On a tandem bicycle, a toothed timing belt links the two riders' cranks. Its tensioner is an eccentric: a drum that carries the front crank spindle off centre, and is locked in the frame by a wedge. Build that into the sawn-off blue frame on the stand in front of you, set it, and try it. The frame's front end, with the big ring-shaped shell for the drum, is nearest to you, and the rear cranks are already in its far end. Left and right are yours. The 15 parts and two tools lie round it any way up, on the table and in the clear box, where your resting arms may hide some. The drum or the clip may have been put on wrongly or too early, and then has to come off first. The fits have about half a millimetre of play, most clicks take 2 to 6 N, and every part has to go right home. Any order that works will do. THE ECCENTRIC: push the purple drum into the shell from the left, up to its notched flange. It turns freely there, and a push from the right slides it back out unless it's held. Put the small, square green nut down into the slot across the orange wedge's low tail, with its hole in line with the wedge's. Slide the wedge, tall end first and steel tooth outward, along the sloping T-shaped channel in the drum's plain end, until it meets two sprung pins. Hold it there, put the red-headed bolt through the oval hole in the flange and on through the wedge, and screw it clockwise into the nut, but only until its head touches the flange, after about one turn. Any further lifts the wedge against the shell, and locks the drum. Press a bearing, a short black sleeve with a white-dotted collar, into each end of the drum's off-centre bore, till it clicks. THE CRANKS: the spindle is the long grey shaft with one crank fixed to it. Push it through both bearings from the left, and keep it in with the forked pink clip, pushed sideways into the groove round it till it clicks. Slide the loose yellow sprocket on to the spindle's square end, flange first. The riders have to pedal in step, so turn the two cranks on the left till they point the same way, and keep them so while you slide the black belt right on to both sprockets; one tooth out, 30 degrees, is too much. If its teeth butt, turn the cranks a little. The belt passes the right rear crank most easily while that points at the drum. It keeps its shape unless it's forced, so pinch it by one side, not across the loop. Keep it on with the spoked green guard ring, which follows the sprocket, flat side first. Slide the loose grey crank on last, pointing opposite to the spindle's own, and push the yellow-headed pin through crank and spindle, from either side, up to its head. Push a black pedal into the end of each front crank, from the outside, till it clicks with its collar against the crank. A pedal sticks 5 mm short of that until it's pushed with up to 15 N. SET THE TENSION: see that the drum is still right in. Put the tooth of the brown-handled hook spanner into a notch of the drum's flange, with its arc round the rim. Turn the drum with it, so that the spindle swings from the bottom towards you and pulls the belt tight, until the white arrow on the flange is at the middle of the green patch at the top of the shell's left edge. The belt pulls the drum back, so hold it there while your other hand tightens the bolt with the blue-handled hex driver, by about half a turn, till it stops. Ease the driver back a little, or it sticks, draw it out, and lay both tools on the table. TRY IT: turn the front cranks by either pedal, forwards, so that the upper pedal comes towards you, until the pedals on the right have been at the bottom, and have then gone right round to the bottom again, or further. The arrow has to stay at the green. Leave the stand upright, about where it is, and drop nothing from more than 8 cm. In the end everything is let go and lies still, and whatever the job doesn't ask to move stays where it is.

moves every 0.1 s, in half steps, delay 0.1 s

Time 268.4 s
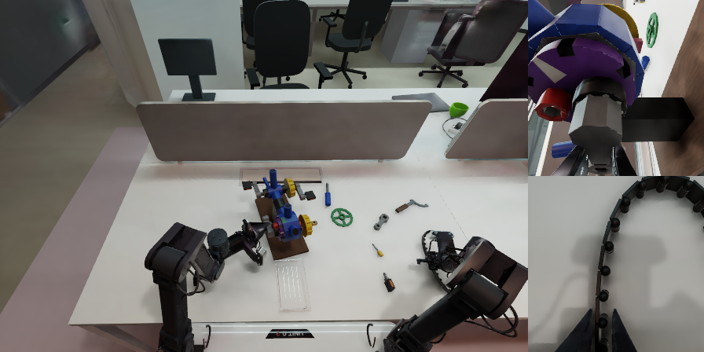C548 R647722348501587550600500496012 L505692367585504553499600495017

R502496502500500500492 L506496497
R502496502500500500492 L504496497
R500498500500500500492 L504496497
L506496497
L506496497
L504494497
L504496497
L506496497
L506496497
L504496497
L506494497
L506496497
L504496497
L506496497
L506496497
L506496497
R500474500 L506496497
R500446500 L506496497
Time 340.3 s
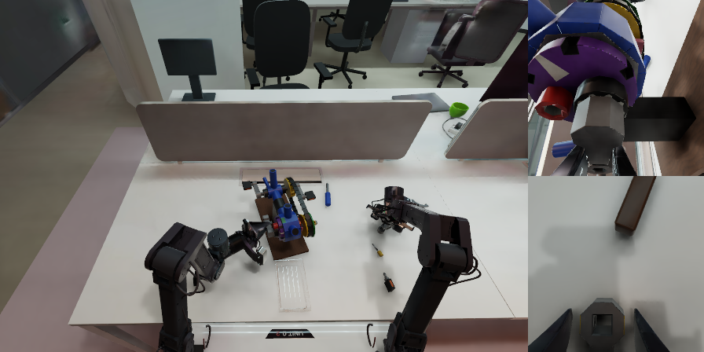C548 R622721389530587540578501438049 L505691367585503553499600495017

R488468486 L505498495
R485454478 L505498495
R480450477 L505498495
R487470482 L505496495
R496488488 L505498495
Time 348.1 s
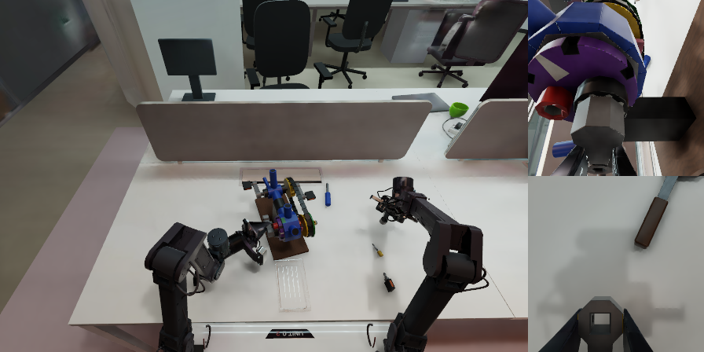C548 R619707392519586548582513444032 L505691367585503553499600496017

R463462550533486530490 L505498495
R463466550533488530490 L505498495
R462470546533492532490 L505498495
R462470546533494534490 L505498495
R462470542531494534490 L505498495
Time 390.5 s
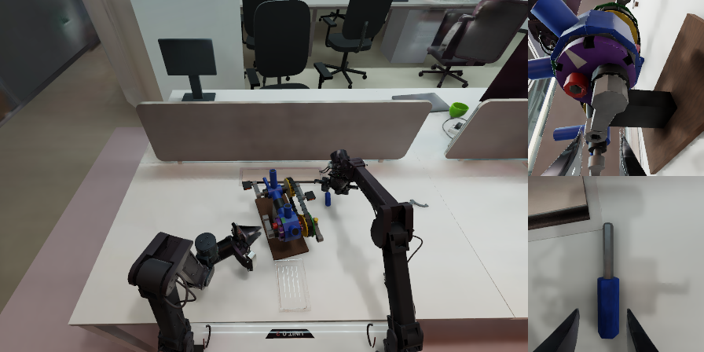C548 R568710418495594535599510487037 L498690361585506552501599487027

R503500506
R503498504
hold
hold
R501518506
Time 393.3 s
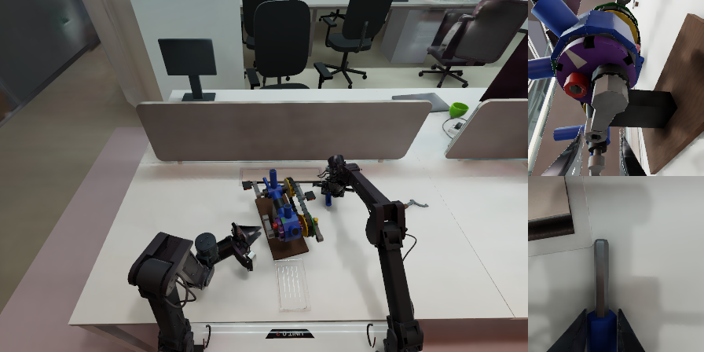C548 R569721422496593535599509487023 L498690361585506552501599487027

hold
hold
hold
R500474500 L484496484496498499512
R500448500 L467492468493498497512
R498430498 L477484465482498490508
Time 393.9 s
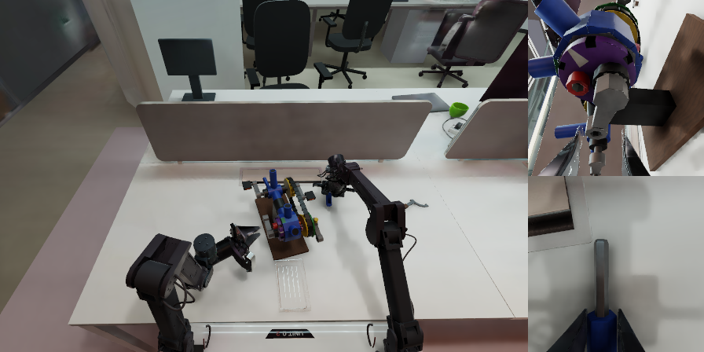C548 R569719422497594534599509487023 L496690359584506553502599487034

R495430493 L496482470473496484500
R489426483504506501490 L513482478469494480500
R485414482509508505490 L518486485467494481500
R486420486511510504490 L517490493471494484500
R485426482511510506490 L518492495472492486500
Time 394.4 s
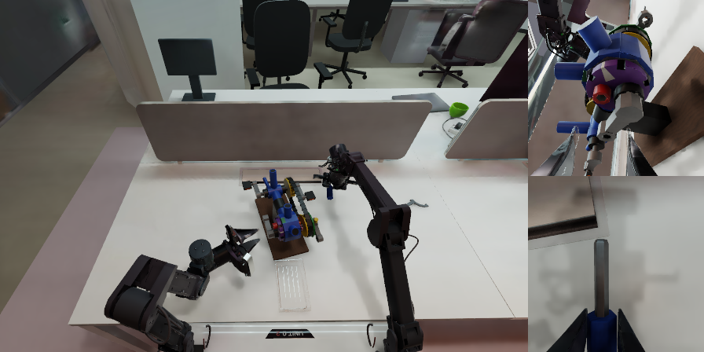C548 R566703418495593535598511485023 L497684353584505554513595471038

R487430478513512506490 L519488495474492486500
R482422476515514508490 L521484495473492484500
R489442492515510506490 L512492498480494489500
R488446490515510506490 L512492498480494489500
R489444479515514508490 L518490497480494487500
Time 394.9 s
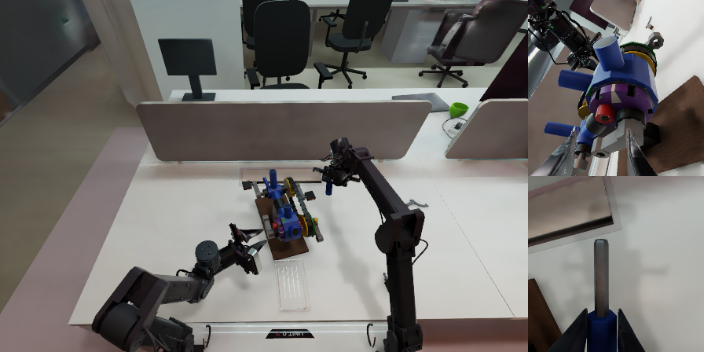C548 R562689412494591541596516479023 L501681351583506555524587456038

R484424472520516509490 L523484495477494483500
R486440490517510508490 L514490498482494488500
R492448487518510510490 L514490498482494488500
R492450473518514512490 L518488495480494487500
R487428464522516515490 L523482491477494483500
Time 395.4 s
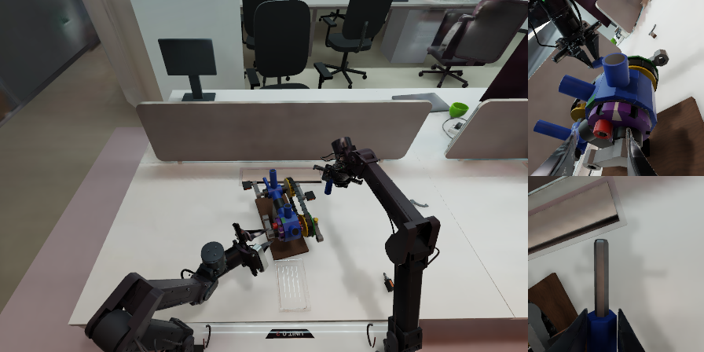C548 R560679405493587548593523472023 L506679349582505557533577446038

R482422462525516517490 L523482491475494481500
R488434459523518519490 L523484491475492481500
R492442457523518519490 L523484491475492481500
R493444453523518521490 L523482491475492479500
R494444448526518524490 L525482490473492480500
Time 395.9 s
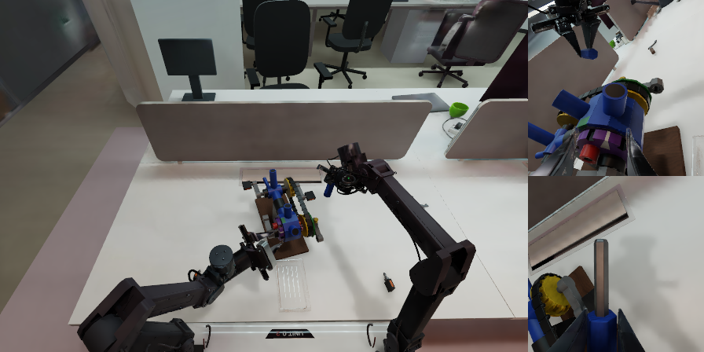C548 R556665392489579560586538467023 L512675346581504558544562434038

R498452456524516523490 L521484491477494481500
R500458456524516525490 L521482489475492481500
R501464449522516527490 L524482484472492478500
R500468458520514523490 L520482487477494481500
R502472457522514527490 L520484487477492479500
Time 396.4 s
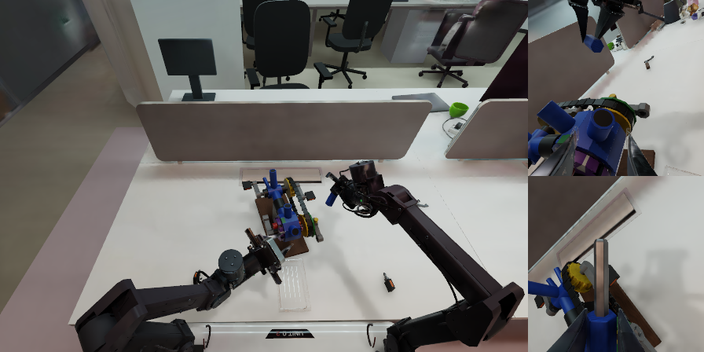C548 R556658377483568571574556464023 L518671341580504560553541426038

R507480448523516531490 L526482484474492477500
R505480463518512524490 L521484489479494481500
R507482463518514528490 L520486487477494481500
R509494452521514533490 L527486480472494478500
R507494465516510526490 L520488485479494483500
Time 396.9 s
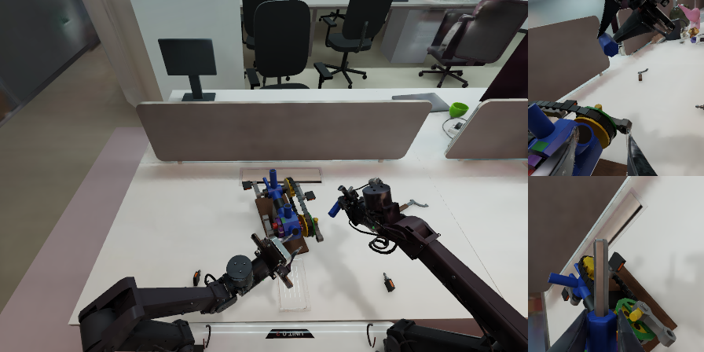C548 R557657364478556579559573465023 L524668337579502562560520423038

R506492471518510528490 L520488487477494481500
R508504460519512534490 L526488482472492478500
R513514450518512540490 L539484474468494472500
R512514456519512544490 L539484474467492470500
R508512469518510538490 L543484479467492470500
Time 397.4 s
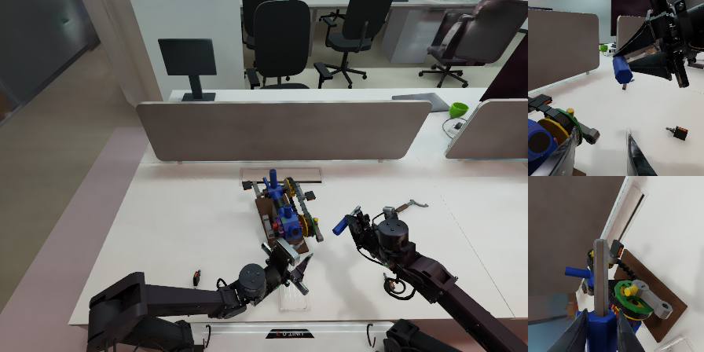C548 R559661351472543586538587469023 L532665331578502563563494423038

R507510477515508532490 L548484481469492470500
R503496492511506521490 L548484497476494475500
R500488502508504511490 L542488510483494482500
R499484508507504507490 L535490517490496487500
R501488508507502505490 L522492513493496493500
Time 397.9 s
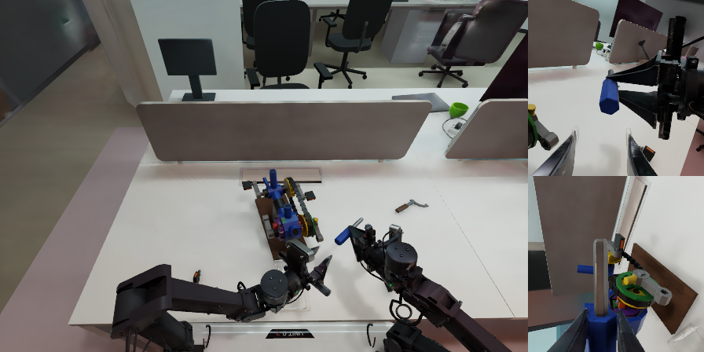C548 R561664346468533589523594473023 L543663329576501565562470428038

R501488506507502503490 L516492514497498494500
R499488506505502503490 L514494516
R501490506 L513498516
R501492504 L514494510
R500494502 L514492510
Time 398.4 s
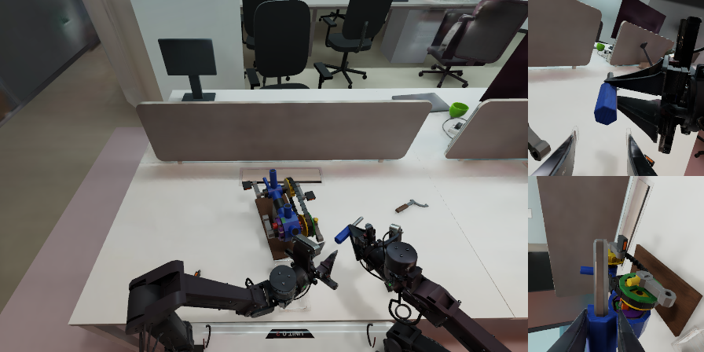C548 R560664346469531590521594475023 L547663332575501566563467429038

R502496502 L512494510
R502496500 L512494512
L509494507
L505494503
L500496502
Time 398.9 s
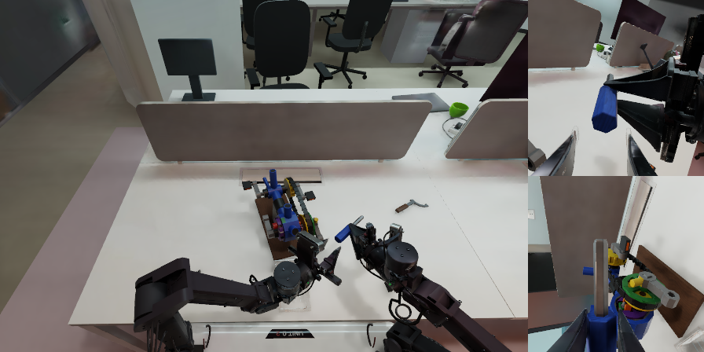C548 R561663347469530590520595475023 L549662334575501566563467429038

L500496502
hold
L502496500
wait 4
L512500512
L523500521
L526502523500502500500
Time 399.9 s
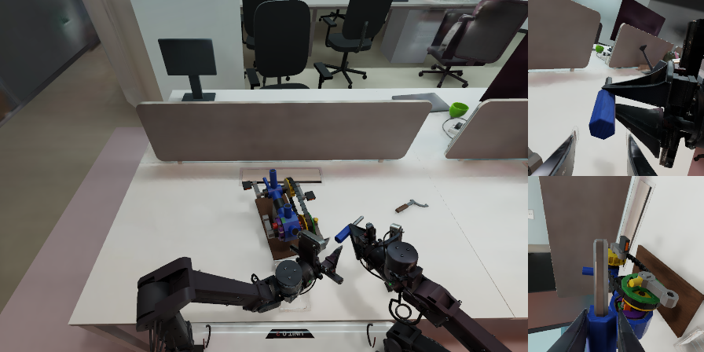C548 R561663346469531590521595475023 L551662335575500566562466430038

L518504515
L516502512
L514502510
L513502508
L513502508498504500500
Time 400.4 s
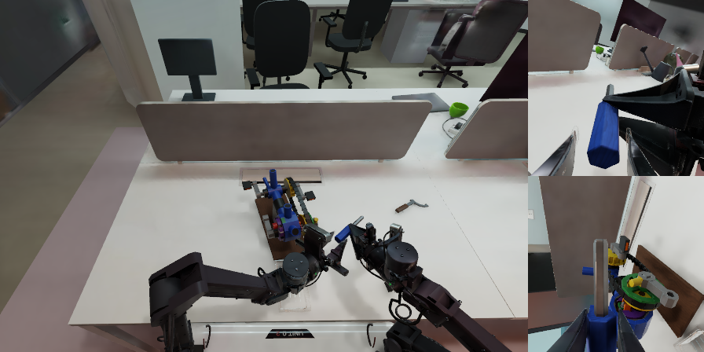C548 R561663346469531590521595475023 L555662340575500566562466429038

L513502508
L513502508
L509504507
L504502501
hold
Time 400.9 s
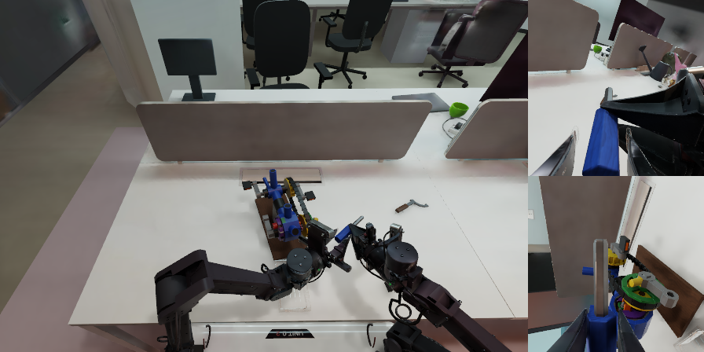C548 R561663346469531590521595475023 L558662342576500565561465429038

L502502498500500502462
L502502498500500502462
L500500500500500500475
L498502500500498500478
L500502500500498500478
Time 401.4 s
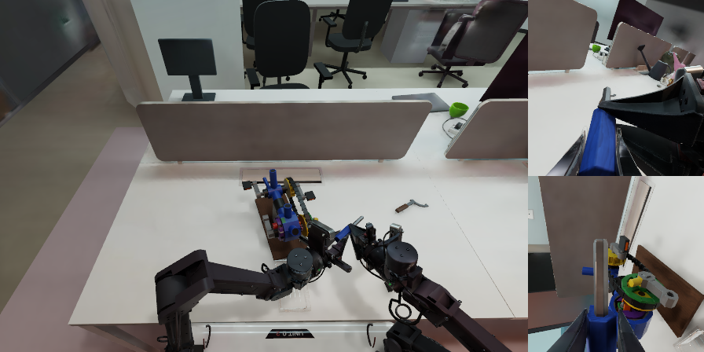C548 R561663346469531590521595475023 L558662341577500564560465428022

L498502500500498500478
hold
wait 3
R500500502502500500514
R500500502502500500514
R498500500500500500512
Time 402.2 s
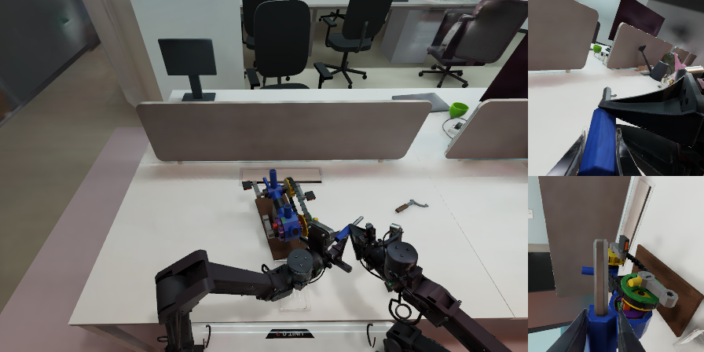C548 R560663347469530590521595475029 L558662341576500565561465429022

R500504500 L504496497
R502504500 L504496499
L502498500
R498504498 L502498498
R505496481 L502496500
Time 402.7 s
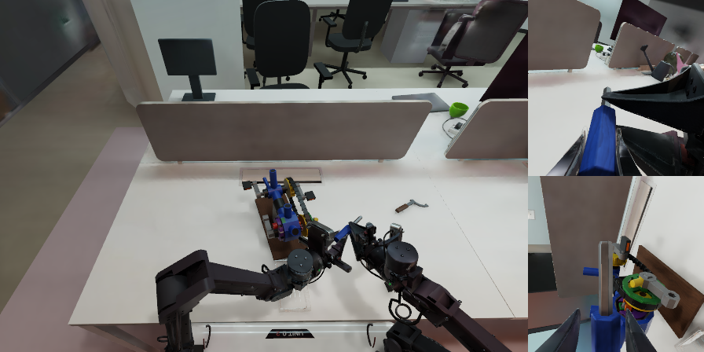C548 R561663347469530590520595475036 L558663342575501566562465430022

R511492468
R513490466
R510492472
R509496476
R509496480
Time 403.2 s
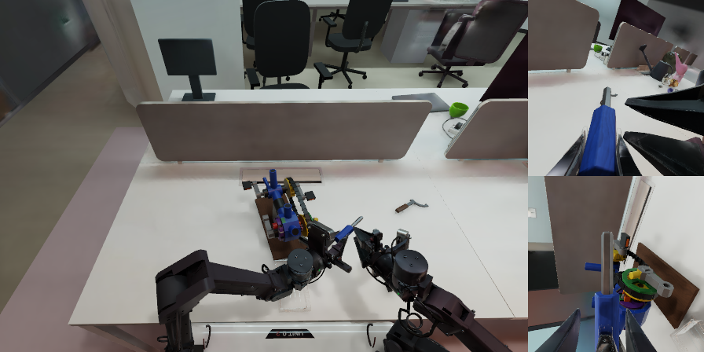C548 R562661340468530590521595476036 L558662341576501565561465429022

R510496484
R508498485
R506498485
R506498487
R506496489
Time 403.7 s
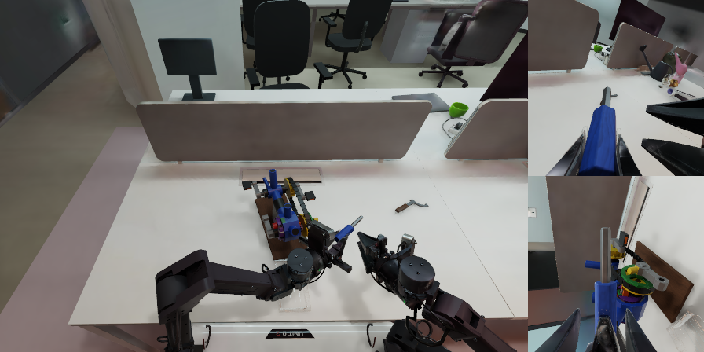C548 R564660336468530590521595476036 L558662342576500565561465429022

R505498493
hold
hold
hold
hold
L488492486
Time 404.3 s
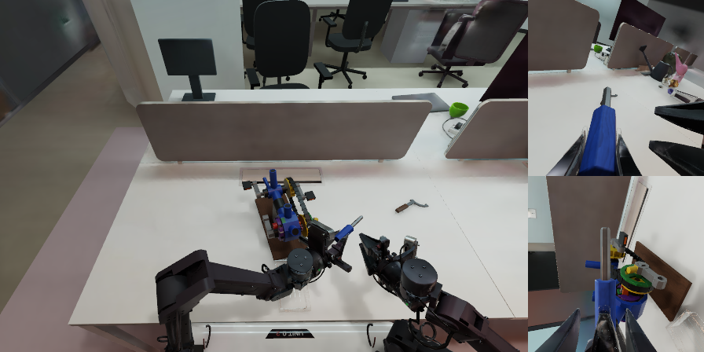C548 R564659335469530590521595475036 L558662342576500565561465429022

L478484471498502498490
L472460458495506493490
L471446456490506489490
L461432455482510485490
L451428455473512480490
